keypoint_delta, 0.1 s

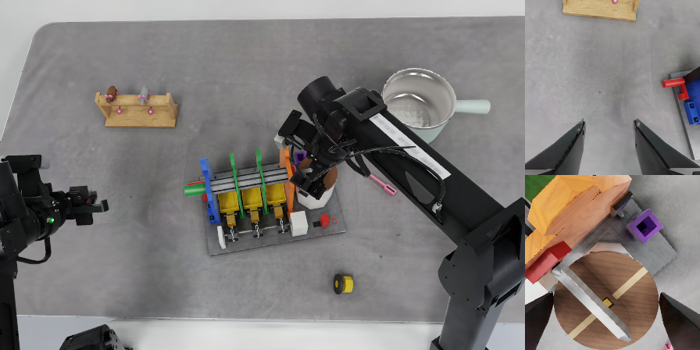R 85 740 344, -14 99 9, 55 0 84, 78. L -325 652 259, 10 80 59, 99 -12 0, 33. Camera 866, -3 91 41, 100 3 0

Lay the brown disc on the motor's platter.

R499504500522499535477500466 L500500500504499500495500500
